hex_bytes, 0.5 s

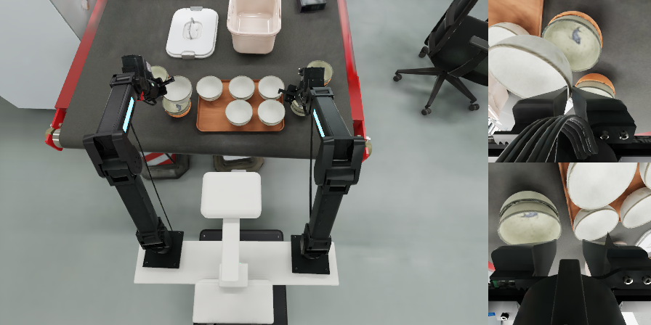R 184 785 575, -12 79 60, -95 -26 14, 34. L -320 769 593, 10 83 55, -93 28 -25, 6. Camera 937, -1 93 37, 100 1 0

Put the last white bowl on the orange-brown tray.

67F3339A6822677A4391BB8748BA9A9148D1A79FFF
